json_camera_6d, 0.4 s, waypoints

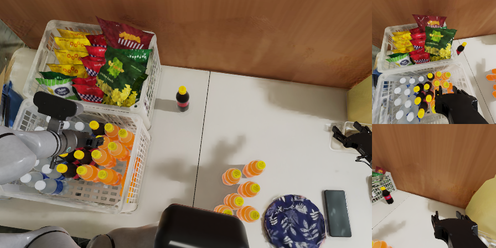R 494 15 775, -15 -60 78, 98 -20 3, 64. L -271 40 731, 9 -1 100, 95 31 -8, 42. Camera 1008, 0 -30 -95
{"right": {"position": [0.494, 0.015, 0.775], "rotation": [-0.136, -0.772, -0.621, 0.980, -0.197, 0.031], "gripper": 0.064}, "left": {"position": [-0.271, 0.040, 0.731], "rotation": [0.308, -0.951, -0.035, 0.947, 0.310, -0.083], "gripper": 0.042}}

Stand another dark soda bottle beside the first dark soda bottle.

{"right": {"position": [0.494, 0.015, 0.775], "rotation": [-0.136, -0.772, -0.621, 0.980, -0.197, 0.031], "gripper": 0.064}, "left": {"position": [-0.394, 0.129, 0.714], "rotation": [0.318, -0.946, -0.059, 0.941, 0.322, -0.101], "gripper": 0.043}}
